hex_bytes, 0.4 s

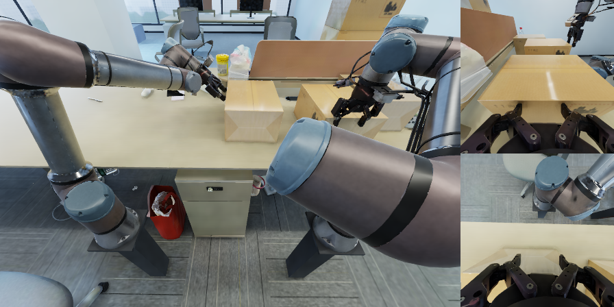R 437 368 538, 0 100 4, -100 0 2, 87. L -20 374 795, 75 66 -3, -4 0 -100, 88. Camera 514, 0 69 72, 100 0 0

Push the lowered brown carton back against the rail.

78E7F483380080080000086E7E787D7B683583E000
